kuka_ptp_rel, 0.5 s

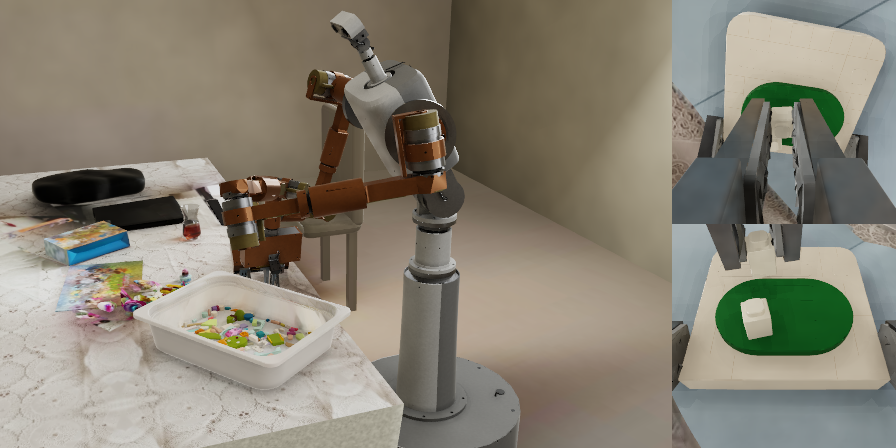R joints 135 -87 -100 -90 59 75 -63, 497 -5 21, -1 82 -57, 100 1 0, 63. L joints -21 81 14 -107 -68 70 139, 488 25 50, 6 -11 -99, 98 19 4, 6. Base. Camera 724 1808 871, -22 -91 -34, -97 23 0

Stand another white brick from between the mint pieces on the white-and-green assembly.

R: PTP_REL {A1 0.00, A2 0.00, A3 0.00, A4 0.00, A5 -0.01, A6 0.00, A7 0.07}
R: GRIP(57.0)
L: PTP_REL {A1 1.46, A2 0.09, A3 0.21, A4 0.73, A5 1.31, A6 0.04, A7 0.48}
L: GRIP(4.5)
